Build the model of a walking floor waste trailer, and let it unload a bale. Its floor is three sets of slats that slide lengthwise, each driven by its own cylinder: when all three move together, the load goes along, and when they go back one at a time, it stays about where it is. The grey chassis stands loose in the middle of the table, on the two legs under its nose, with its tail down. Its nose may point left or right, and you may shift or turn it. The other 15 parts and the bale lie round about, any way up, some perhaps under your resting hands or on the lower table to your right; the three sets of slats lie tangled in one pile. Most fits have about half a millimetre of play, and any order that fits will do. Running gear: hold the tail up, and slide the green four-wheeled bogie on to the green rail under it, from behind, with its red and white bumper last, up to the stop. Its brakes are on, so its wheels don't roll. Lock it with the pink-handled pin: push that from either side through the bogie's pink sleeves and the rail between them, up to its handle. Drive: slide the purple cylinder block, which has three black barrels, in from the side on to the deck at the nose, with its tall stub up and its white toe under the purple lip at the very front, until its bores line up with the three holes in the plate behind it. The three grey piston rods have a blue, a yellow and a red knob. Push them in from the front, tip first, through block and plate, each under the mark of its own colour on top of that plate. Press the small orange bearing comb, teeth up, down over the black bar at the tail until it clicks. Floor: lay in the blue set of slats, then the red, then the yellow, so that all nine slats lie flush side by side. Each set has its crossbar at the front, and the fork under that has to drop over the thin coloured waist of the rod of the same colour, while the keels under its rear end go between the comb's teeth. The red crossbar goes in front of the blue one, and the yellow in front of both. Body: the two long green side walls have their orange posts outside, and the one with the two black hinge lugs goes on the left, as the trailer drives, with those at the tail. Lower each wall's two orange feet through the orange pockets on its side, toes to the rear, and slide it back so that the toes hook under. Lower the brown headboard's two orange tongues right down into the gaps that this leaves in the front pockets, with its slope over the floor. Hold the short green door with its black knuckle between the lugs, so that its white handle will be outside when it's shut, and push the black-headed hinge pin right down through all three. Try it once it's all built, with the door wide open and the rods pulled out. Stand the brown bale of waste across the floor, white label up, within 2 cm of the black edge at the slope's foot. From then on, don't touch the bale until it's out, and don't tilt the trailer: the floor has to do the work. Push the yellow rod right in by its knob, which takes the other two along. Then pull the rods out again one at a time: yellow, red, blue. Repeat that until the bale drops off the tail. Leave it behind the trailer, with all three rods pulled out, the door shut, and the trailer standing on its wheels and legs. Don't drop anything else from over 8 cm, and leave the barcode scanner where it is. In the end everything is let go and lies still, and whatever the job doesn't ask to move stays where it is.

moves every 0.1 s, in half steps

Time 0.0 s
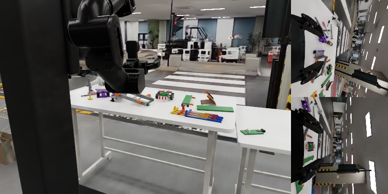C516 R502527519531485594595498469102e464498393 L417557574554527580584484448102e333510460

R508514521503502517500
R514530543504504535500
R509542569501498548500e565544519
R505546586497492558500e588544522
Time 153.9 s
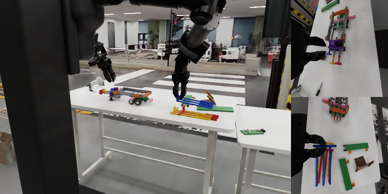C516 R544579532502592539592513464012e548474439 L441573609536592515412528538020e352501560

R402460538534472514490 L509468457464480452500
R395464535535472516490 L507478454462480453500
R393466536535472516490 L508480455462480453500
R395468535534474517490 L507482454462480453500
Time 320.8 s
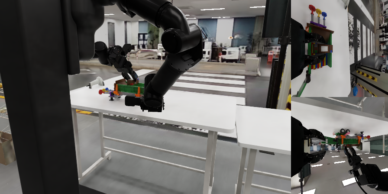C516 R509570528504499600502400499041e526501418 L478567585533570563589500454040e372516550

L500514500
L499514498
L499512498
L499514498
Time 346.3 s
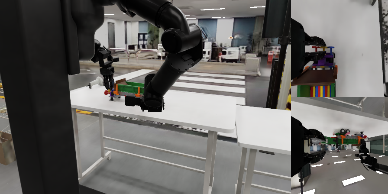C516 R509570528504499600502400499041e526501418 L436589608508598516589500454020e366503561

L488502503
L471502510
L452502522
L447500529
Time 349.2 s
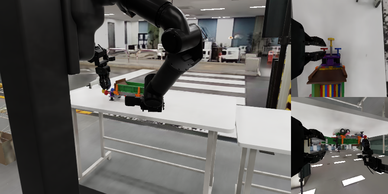C516 R509570528504499600502400499041e526501418 L430587600509598516589500454020e357507557

L483520503
L471510510
L457504521
L453502526
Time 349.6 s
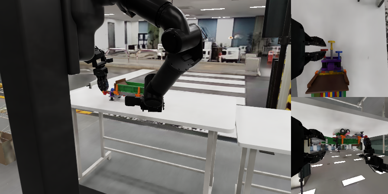C516 R509570528504499600502400499041e526501418 L425589602509598515588499453020e355506557

L454500525
L460498522
L468500517
L473500516
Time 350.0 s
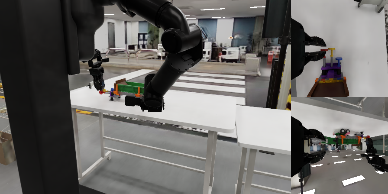C516 R509570528504499600502400499041e526501418 L419589606509598515589499454020e352504558

L495482510
L507464508
L537472520
L561488529
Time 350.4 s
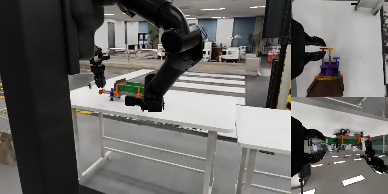C516 R509570528504499600502400499041e526501418 L423585609509598515589500454020e355503559

L546498519
L538500521
L546504526
L558500523
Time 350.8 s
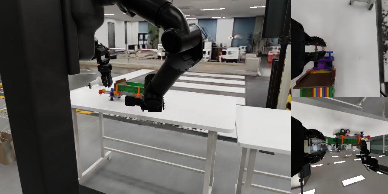C516 R509570528504499600502400499041e526501418 L433585613509598515589499454020e366501563

L542500524
L526506517
L518512510
L503522505
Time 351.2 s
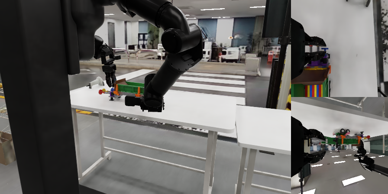C516 R509570528504499600502400499041e526501418 L439586616509598515589499454020e374499564

L498528504
L484520508
L470508513
L457500521
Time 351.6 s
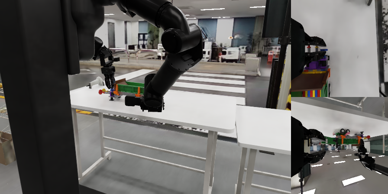C516 R509570528504499600502400499041e526501418 L436589617509598515589499454020e374499565

L453500526
L456500524
L461500521
L465502516
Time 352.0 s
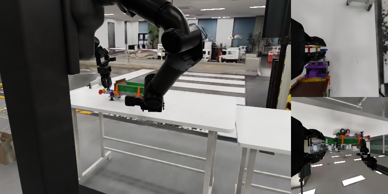C516 R509570528504499600502400499041e526501418 L428589621509598515589499454020e370497566

L472502515
L485488507
L497474502
L506472499
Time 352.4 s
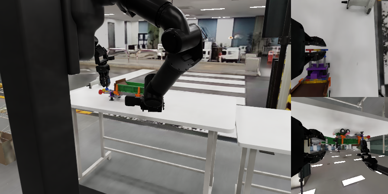C516 R509570528504499600502400499041e526501418 L426586622508599515589500454020e369496566

L512476497
L510488497
L503496498
hold
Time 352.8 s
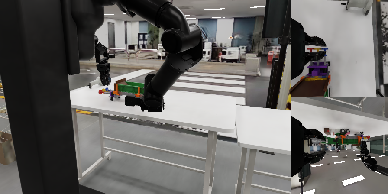C516 R509570528504499600502400499041e526501418 L427584622508598516589500454020e369496566

hold
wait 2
R491500512492496502500
R482500525484494505500
R465502558471486506500
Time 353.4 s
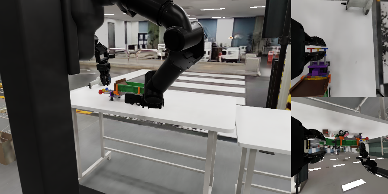C516 R506572532500510600504401510041e528499420 L428584622508598516589500454020e368496566

R453510584461482505500
R443500595456476501491
R432496589452470498491
R439484574453468491481
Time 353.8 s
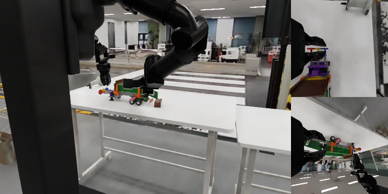C516 R495576548483545588498411545033e534498428 L427584622508598516589500454020e368496566

R446480558454468486485
R463476536454470478479
R476472522456470473486
R497466507457472467486
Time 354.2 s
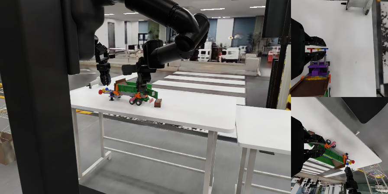C516 R488574551478577560473436572012e538498439 L427584622508598516589500454020e368496566

R512464497460474464492
R535462488464478459490e505508555
R545462482465482458494e503508552
R552464483472488461500
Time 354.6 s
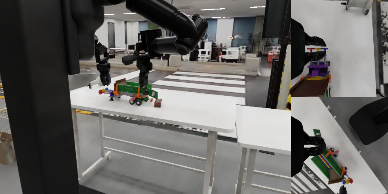C516 R496568547497594533448470580000e540499450 L427584622508598516589500454020e368496566

R554468484478490464500
R537496487486492476500
R520518498492496486500
R508518498494500494500
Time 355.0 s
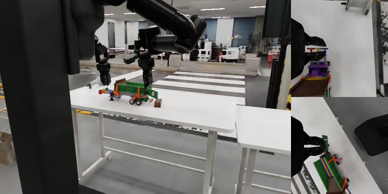C516 R503568544510597524441487580000e540499455 L427584622508598516589500454020e368496566

R500506500
hold
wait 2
R500514500
R503526501502498499500
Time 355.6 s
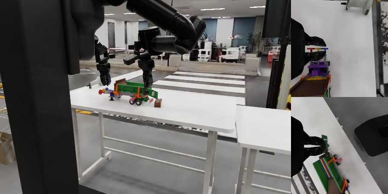C516 R503568545511597523441487580000e539500456 L427584622508598516589500454020e368496566

R509532504
R515534505
R528520516
R537508522
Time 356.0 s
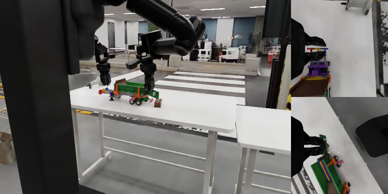C516 R507574547511596524440486579000e539500456 L427584622508598516589500454020e368496566

R539502530
R537502531
R530502538
R523502542
